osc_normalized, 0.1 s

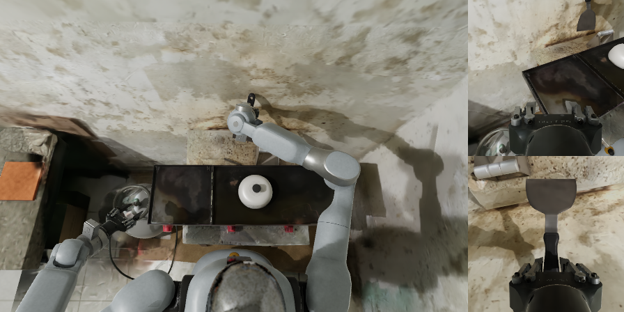R 724 -50 296, 66 -14 -74, 20 98 0, 31. L 286 411 225, 65 -37 -67, -47 -88 3, 58. Camera 74 30 1326, 38 -1 -93, 1 -100 2

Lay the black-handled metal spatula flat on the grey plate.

[-0.001, -0.002, -0.002, 0.000, 0.000, 0.000, 1.00, -0.001, 0.014, 0.003, 0.008, -0.013, -0.007, -0.13]
